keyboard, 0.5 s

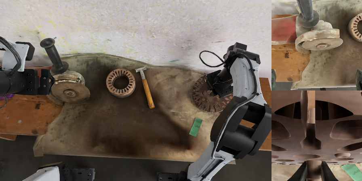R 320 733 305, -3 100 -2, 38 0 -92, 17. L -299 500 249, 4 87 49, 100 0 -7, 98. Camera 822, 0 92 39, 100 0 0

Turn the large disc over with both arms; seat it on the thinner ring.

R> a2 r17 s4 x17 L> d8 f23 s3 k4 q1 l6 x28
